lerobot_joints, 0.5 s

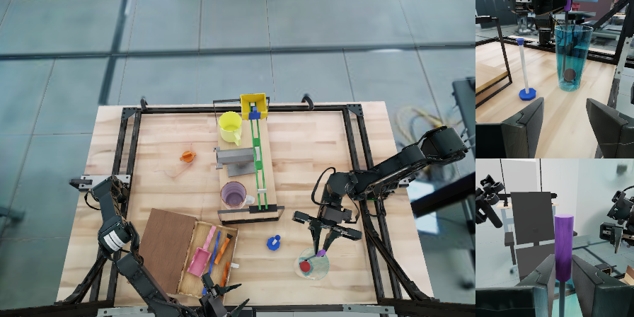R joints 17 78 18 56 -55 -2, -220 -206 208, -94 33 -4, 33 94 0, 13. L joints -54 145 117 -37 -73 -64, -326 10 126, 49 -84 -24, -86 -50 0, 40. Camera -304 5 1036, 40 1 -92, -1 -100 -2
{"right_j1.pos": 17.1, "right_j2.pos": 78.0, "right_j3.pos": 18.3, "right_j4.pos": 55.8, "right_j5.pos": -54.6, "right_j6.pos": -1.7, "right_grip.pos": 17, "left_j1.pos": -54.2, "left_j2.pos": 145.1, "left_j3.pos": 116.7, "left_j4.pos": -36.5, "left_j5.pos": -73.5, "left_j6.pos": -63.8, "left_grip.pos": 49}

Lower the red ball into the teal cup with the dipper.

{"right_j1.pos": 17.3, "right_j2.pos": 80.3, "right_j3.pos": 17.2, "right_j4.pos": 59.1, "right_j5.pos": -54.4, "right_j6.pos": -1.7, "right_grip.pos": 0, "left_j1.pos": -54.2, "left_j2.pos": 145.1, "left_j3.pos": 116.7, "left_j4.pos": -36.5, "left_j5.pos": -73.5, "left_j6.pos": -63.8, "left_grip.pos": 50}
